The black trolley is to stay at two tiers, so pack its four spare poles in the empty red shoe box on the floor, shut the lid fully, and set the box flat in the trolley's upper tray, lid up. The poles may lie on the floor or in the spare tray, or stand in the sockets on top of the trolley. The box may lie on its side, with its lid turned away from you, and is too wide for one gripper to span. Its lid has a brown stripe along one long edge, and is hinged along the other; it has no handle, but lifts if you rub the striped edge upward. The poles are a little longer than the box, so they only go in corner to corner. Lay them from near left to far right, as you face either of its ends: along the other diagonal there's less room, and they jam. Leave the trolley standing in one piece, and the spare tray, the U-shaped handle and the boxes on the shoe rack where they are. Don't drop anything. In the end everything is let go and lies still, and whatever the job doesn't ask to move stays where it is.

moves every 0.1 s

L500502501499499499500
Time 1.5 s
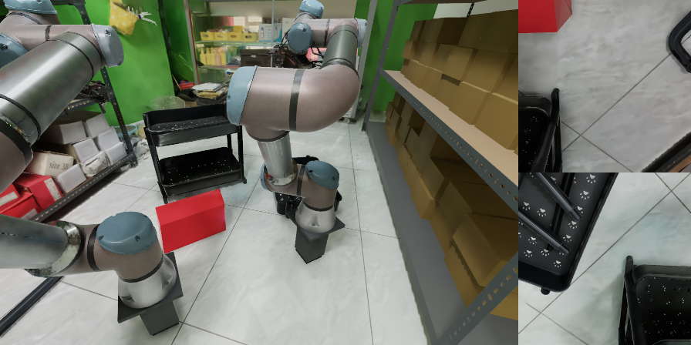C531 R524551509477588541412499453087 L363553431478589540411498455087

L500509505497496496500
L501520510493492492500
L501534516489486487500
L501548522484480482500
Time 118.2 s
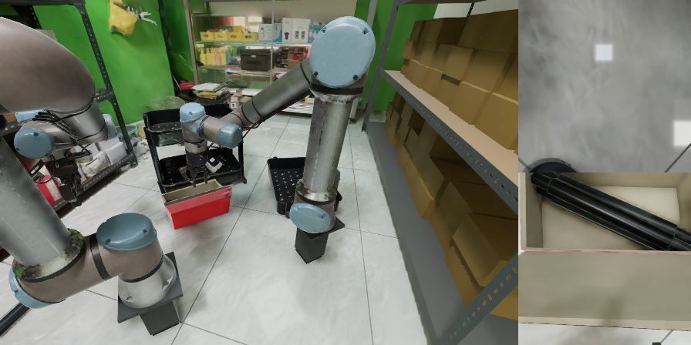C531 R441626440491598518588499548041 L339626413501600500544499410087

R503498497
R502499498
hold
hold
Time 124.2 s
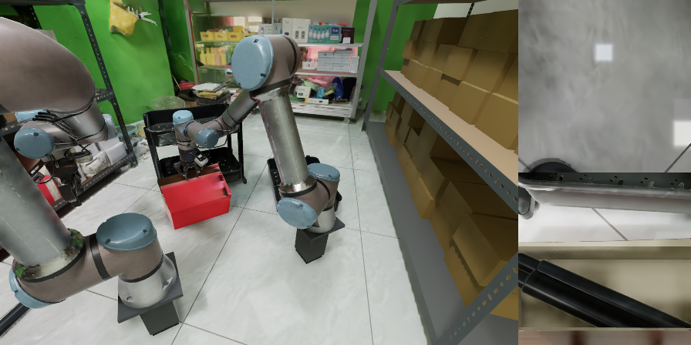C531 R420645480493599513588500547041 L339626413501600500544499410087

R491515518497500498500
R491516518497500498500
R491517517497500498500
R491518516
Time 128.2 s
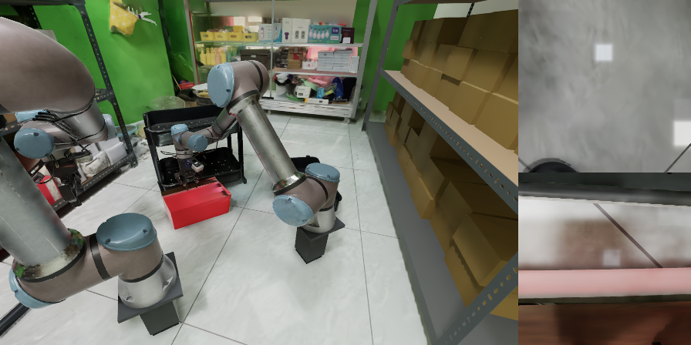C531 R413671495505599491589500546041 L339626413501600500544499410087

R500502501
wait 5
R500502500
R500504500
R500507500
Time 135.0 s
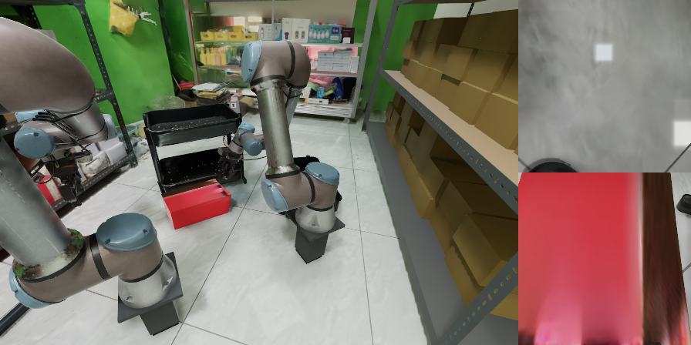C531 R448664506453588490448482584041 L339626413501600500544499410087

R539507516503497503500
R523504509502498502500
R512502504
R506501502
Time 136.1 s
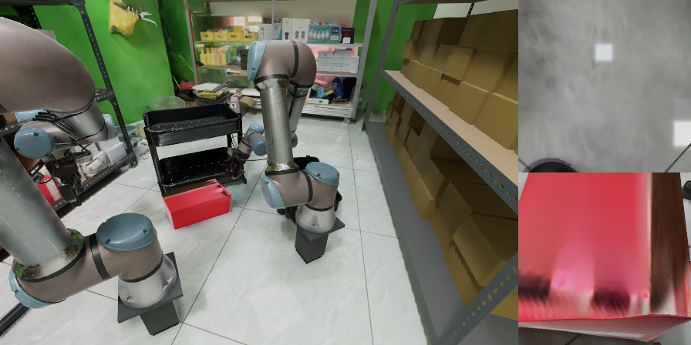C531 R458666510451587491446478582041 L339626413501600500544499410087

L505516522504499499500
L510526536507498498500
L515536549510497496500
L522544560512497495500
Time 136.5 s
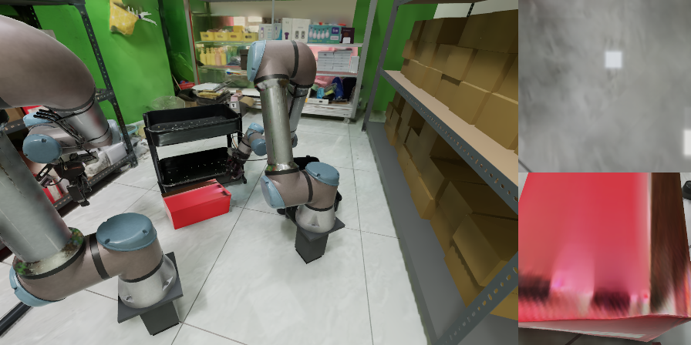C531 R458666510451587491446479582041 L341631421502600505545503411087

L529551568514496493500
L536555571516496492500
L544557571516497490500
L551557568517497489500
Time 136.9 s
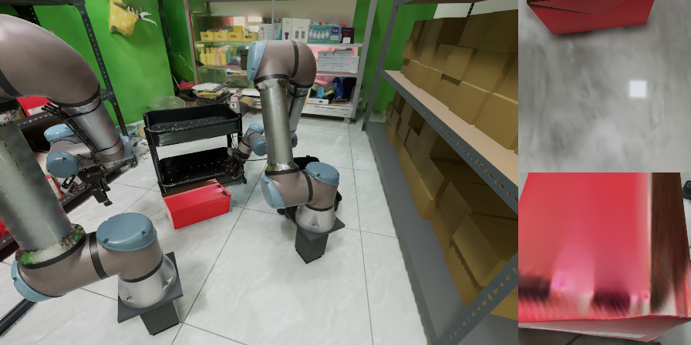C531 R458666510451587491446479582041 L347642436507598516548511413087

L557555563517498487500
L561552555516498487500
L563547547515499486500
L562541538513499486500
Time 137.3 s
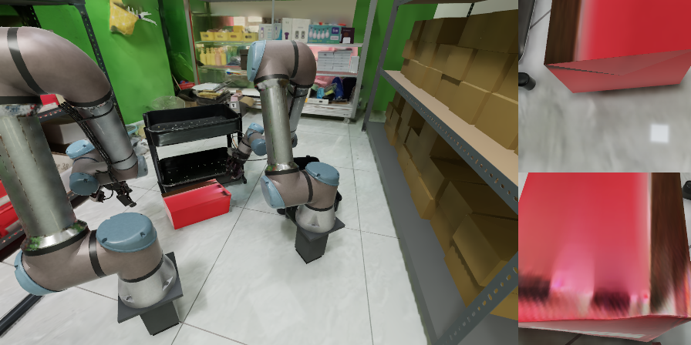C531 R458666510451587491446479582041 L362657452518593531551518416087

L559534529512500487500
L552528521510500488500
L544521514508500490500
L533515509505500493500
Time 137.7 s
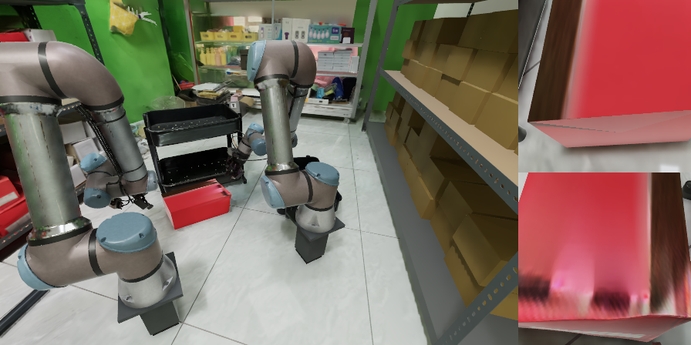C531 R458666510451587491446479582041 L375664458527588539553520418087

L521509505503500496500
L513505503502500498500
L507503501
L503502500
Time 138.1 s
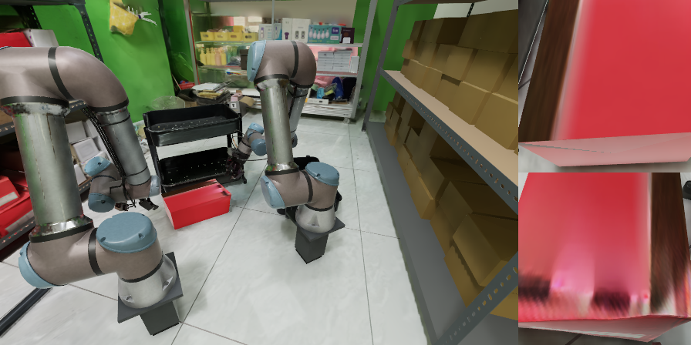C531 R458666510451587490446479582041 L379665459529586541554521418087

L502501500
hold
hold
hold
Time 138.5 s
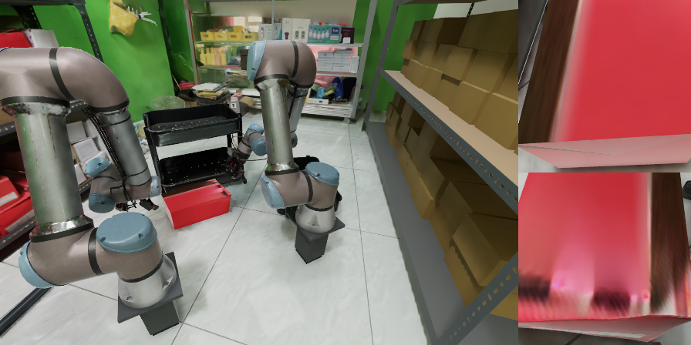C531 R458666510451587490446479582041 L379666459529586541554521418087

hold
hold
R497505500500500500493 L501505502500500500485
R495510500500500500493 L502510503500500500485
R493515499500500500486 L504515505500500500471
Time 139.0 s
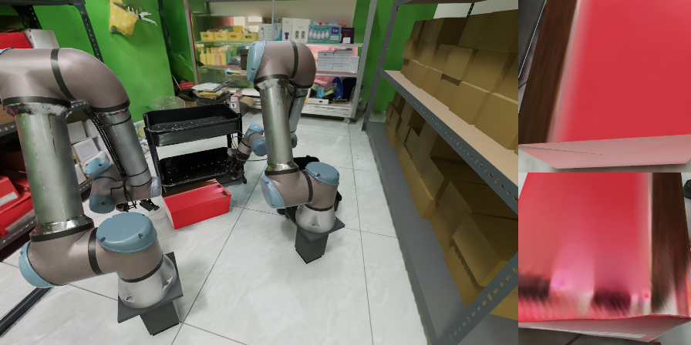C531 R457667510451587490446479582039 L379667459529586541554521418082

R492519499500500500486 L504518506500500500471
R492520498500500500485 L505520507500500500467
R492521498500500500486 L505521507500500500471
R491522498500500500485 L505521508500500500466
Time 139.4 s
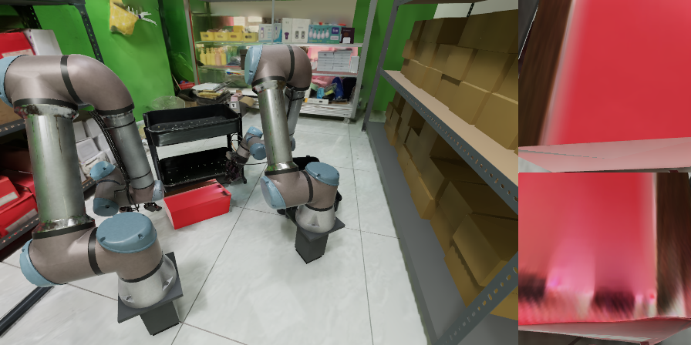C531 R455672509451587490446479582025 L381671460529586541554521418053

R491522498500500500486 L505522508500500500471
R491522498500500500484 L505522508500500500466
R491521498500500500486 L505521507500500500471
R493517499500500500491 L504516506500500500481
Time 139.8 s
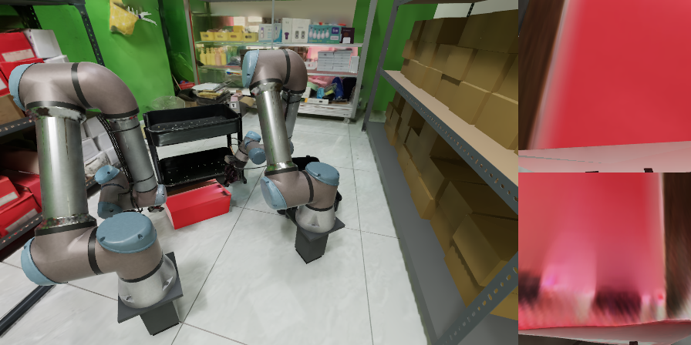C531 R454676509451587490446479582014 L382676462530586541554520418028

R494515499500500500486 L504515506500500500471
R494514499500500500492 L503514505500500500481
R495514499500500500493 L503513505500500500485
R493510497500500500493 L505510506500500500485
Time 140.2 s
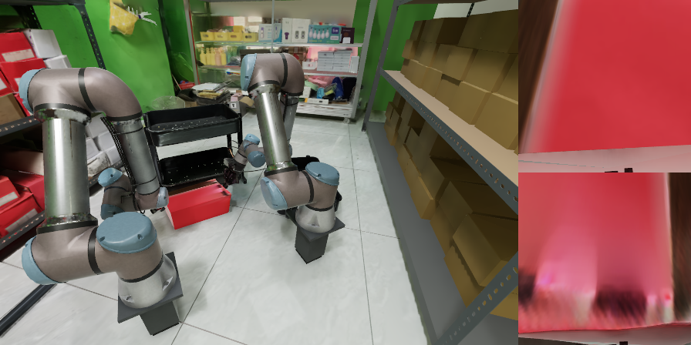C531 R452680509451587490446479582001 L383680463530586541554520418002

R492507496 L506507506500500500495
R492504496 L506504506
R492502496 L506502506
R492501495 L506501506
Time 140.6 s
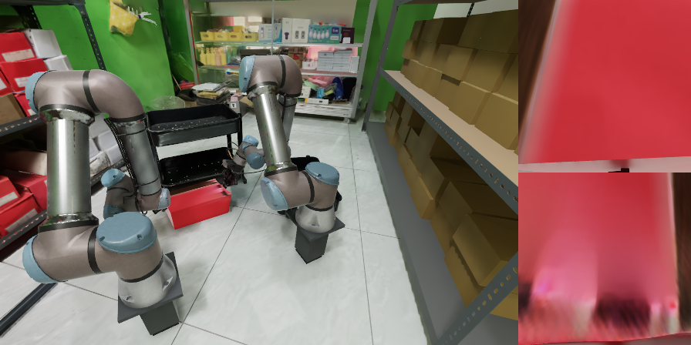C531 R450682508451586490446479582000 L385681464530586541554520418000

R494500496 L505500505
R495500497 L504500504
R496500498 L503500503
R497499498 L503499503
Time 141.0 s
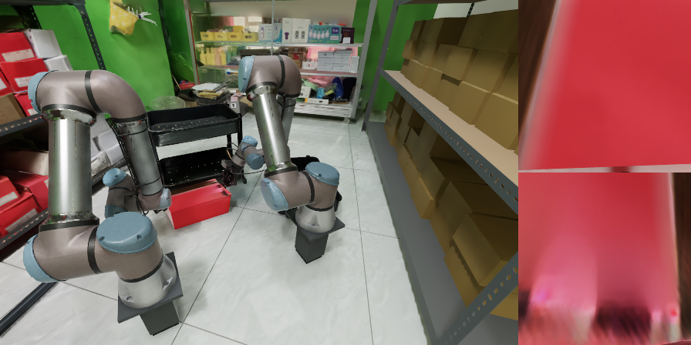C531 R450682507451587491447479582000 L385681465529586541554520418000

R497495497 L503494502
R497490497 L503489502
R497485497 L502484502
R497481497 L502480502
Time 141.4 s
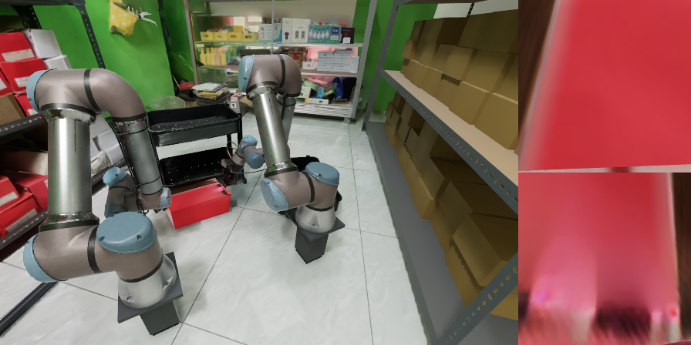C531 R450680508451587491447479582000 L385680465529587540554520418000

R497484497 L502483503
R497488497 L502487503
R497492497 L502491503
R497495497 L502494502
